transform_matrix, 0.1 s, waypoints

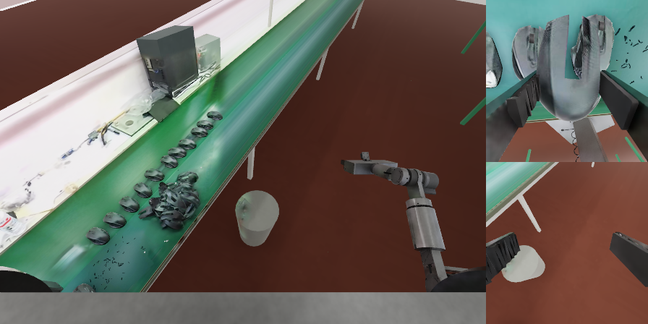R 699 -505 337, 73 0 -69, 1 -100 0, 96. L 163 690 113, 9 -12 -99, 86 -49 14, 54. Base. Camera 63 2 1153, 61 -1 -79, 0 -100 1
right matrix: 0.688 0.008 0.725 0.699 0.007 -1.000 0.005 -0.505 0.725 0.002 -0.688 0.337; gripper: 0.096
left matrix: 0.502 0.860 0.087 0.163 0.863 -0.491 -0.121 0.690 -0.061 0.136 -0.989 0.113; gripper: 0.054
base: 0.000 0.000 0.000

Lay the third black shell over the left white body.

right matrix: 0.688 0.009 0.725 0.699 0.007 -1.000 0.005 -0.505 0.725 0.002 -0.688 0.337
left matrix: 0.528 0.844 0.095 0.065 0.849 -0.522 -0.085 0.749 -0.022 0.125 -0.992 0.085; gripper: 0.049
base: 0.000 0.000 0.001
